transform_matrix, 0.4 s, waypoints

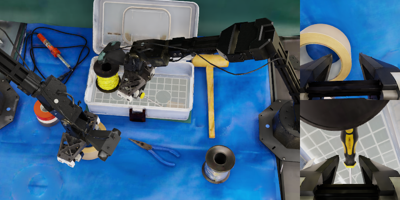R 93 4 29, 1 2 -100, 89 -45 0, 32. L -124 141 45, 0 0 -100, -94 34 -1, 41. Camera -643 -97 1200, 52 5 -85, 9 -100 0
right matrix: 0.453 0.892 0.011 0.093 0.891 -0.453 0.022 0.004 0.024 0.000 -1.000 0.029; gripper: 0.032
left matrix: -0.341 -0.940 0.004 -0.124 -0.940 0.341 -0.005 0.141 0.003 -0.005 -1.000 0.045; gripper: 0.041

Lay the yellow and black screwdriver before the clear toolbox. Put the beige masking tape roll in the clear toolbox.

right matrix: 0.452 0.892 0.013 0.093 0.892 -0.452 0.004 0.002 0.009 0.010 -1.000 0.020
left matrix: -0.340 -0.940 0.011 -0.124 -0.940 0.341 0.012 0.144 -0.015 -0.006 -1.000 0.038; gripper: 0.040
